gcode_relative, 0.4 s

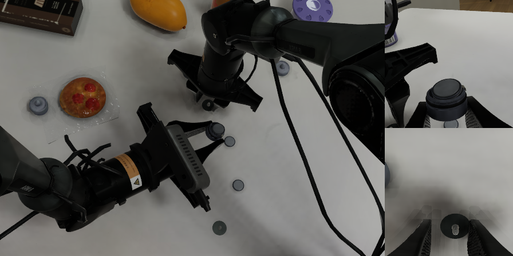R 348 -110 19, 1 1 -100, -51 -86 -1, 26. L 247 -99 97, 51 -82 -27, -85 -52 -6, 26. Camera 3 -6 708, 39 -10 -92, -1 -99 10

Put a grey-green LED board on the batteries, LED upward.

T1 G91 G1 X0.1 Y-0.5 Z0.3 A0.0 B0.0 C0.0 S25.0
T2 G91 G1 X0.0 Y0.0 Z0.0 A0.0 B0.0 C0.0 S6.0
